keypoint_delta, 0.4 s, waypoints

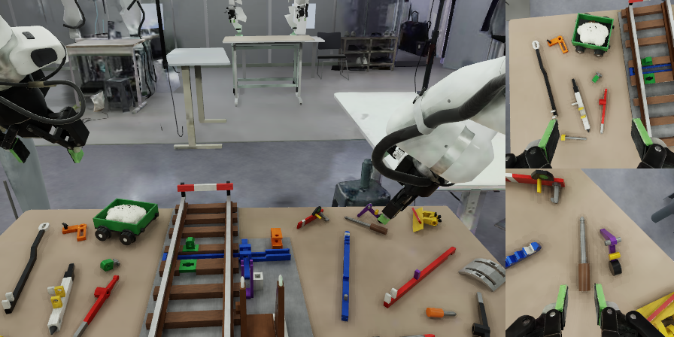R 326 497 771, -33 89 31, 69 0 72, 30. L -333 248 563, 1 89 45, 100 0 -2, 82. Camera 557, 0 43 90, 100 1 0

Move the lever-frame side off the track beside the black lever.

R379445399524512487533519461 L500500500500500500500500500
